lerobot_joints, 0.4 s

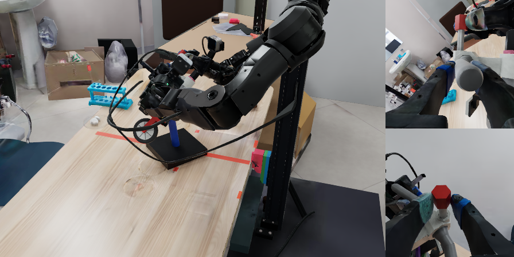R joints 27 33 -58 55 26 23 76, 335 -65 295, 45 68 58, 81 -58 6, 19. L joints -47 -39 63 68 3 -26 -54, 340 19 283, 15 -99 -2, -76 -10 -64, 15. Camera -55 1004 776, 27 -79 -55, -95 -32 0
{"right_j1.pos": 27.4, "right_j2.pos": 32.6, "right_j3.pos": -57.7, "right_j4.pos": 55.2, "right_j5.pos": 26.3, "right_j6.pos": 23.5, "right_j7.pos": 76.3, "right_grip.pos": 20, "left_j1.pos": -46.8, "left_j2.pos": -39.4, "left_j3.pos": 62.9, "left_j4.pos": 68.0, "left_j5.pos": 2.6, "left_j6.pos": -26.3, "left_j7.pos": -53.7, "left_grip.pos": 16}

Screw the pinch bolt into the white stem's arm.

{"right_j1.pos": 28.6, "right_j2.pos": 30.1, "right_j3.pos": -58.4, "right_j4.pos": 51.1, "right_j5.pos": 25.4, "right_j6.pos": 23.8, "right_j7.pos": 76.7, "right_grip.pos": 0, "left_j1.pos": -46.8, "left_j2.pos": -39.4, "left_j3.pos": 62.9, "left_j4.pos": 68.0, "left_j5.pos": 2.6, "left_j6.pos": -26.3, "left_j7.pos": -53.7, "left_grip.pos": 0}
